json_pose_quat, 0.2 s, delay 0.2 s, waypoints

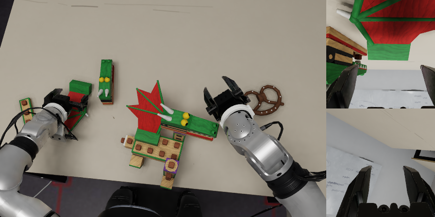R 363 -121 281, 78 29 -55, -53 77 -35, 40. L 390 260 59, 74 -11 -66, 14 99 -1, 77. Camera 99 -30 919, 30 3 -95, 9 -100 0
{"right": {"position": [0.363, -0.121, 0.281], "rotation": [0.475, -0.337, 0.813, -0.016], "gripper": 0.040}, "left": {"position": [0.390, 0.260, 0.059], "rotation": [0.408, 0.062, 0.910, -0.032], "gripper": 0.077}}

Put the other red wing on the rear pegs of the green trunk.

{"right": {"position": [0.362, -0.121, 0.281], "rotation": [0.475, -0.335, 0.814, -0.013]}, "left": {"position": [0.387, 0.261, 0.055], "rotation": [0.401, 0.057, 0.914, -0.032]}}
